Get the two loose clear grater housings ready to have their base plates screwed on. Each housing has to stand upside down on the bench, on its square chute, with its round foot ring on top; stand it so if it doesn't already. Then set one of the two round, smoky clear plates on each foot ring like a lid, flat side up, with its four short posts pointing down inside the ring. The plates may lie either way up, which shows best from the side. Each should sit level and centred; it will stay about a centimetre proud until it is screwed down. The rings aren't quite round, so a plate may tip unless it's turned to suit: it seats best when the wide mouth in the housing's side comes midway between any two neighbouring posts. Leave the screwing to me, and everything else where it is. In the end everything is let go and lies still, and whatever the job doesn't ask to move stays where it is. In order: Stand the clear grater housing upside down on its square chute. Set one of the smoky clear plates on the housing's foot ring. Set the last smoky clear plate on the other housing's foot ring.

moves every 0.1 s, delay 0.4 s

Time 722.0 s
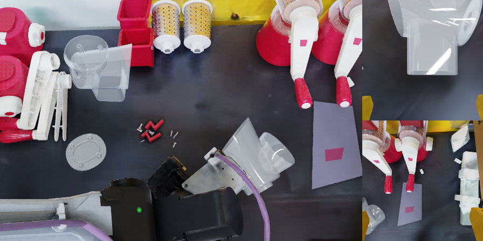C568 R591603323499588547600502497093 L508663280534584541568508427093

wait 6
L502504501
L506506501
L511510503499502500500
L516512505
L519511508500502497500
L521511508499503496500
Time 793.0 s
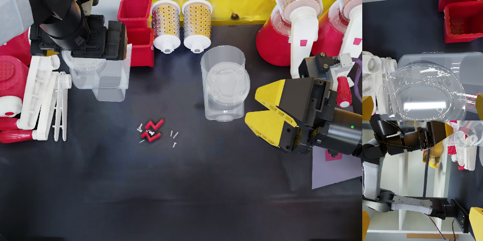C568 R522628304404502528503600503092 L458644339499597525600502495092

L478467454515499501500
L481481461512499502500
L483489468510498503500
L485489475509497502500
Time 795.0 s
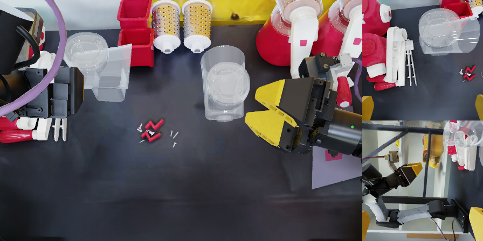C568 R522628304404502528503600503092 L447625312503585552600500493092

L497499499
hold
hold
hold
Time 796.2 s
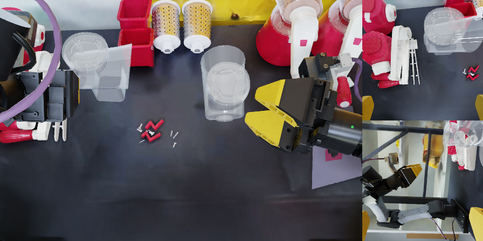C568 R522628304404502528503600503092 L446625311501585553600502495092

hold
hold
hold
hold
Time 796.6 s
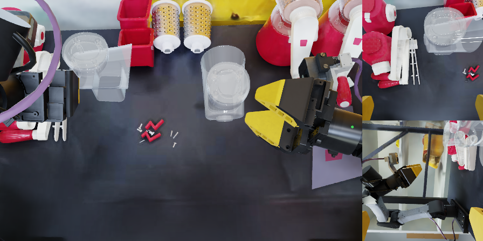C568 R522628304404502528503600503092 L446625311501585553600502495092

done
